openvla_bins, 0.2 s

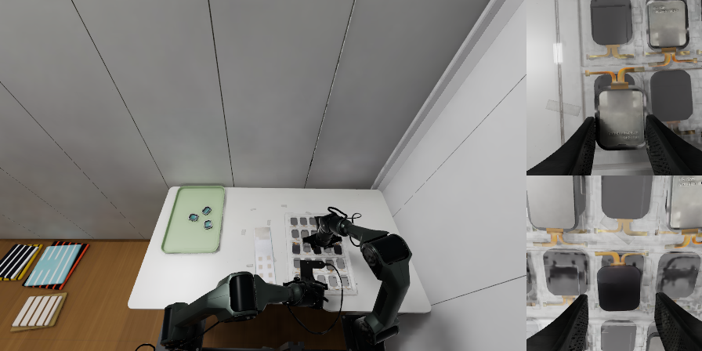R 248 319 963, -1 65 76, 100 -2 3, 48. L 155 430 864, 0 30 96, 100 2 0, 33. Camera 977, 1 -65 -76

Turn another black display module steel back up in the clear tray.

128 128 129 128 128 128 119 128 128 128 128 128 128 67
